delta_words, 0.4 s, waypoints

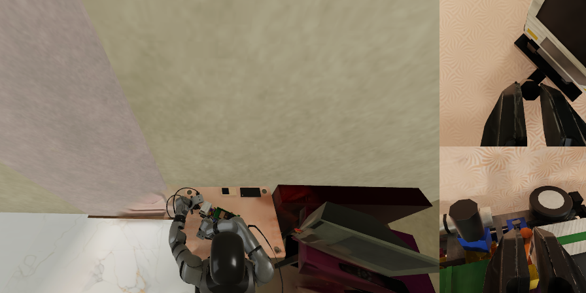R -46 1075 327, -1 89 45, -89 -21 40, 9. L -113 1100 414, 46 87 18, 35 1 -94, 13. Camera 1145, 2 77 64, 100 -2 0

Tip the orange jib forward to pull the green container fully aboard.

R right 1 away 1 tipaway 0 open 15 L right 0 tipaway 0 open 16
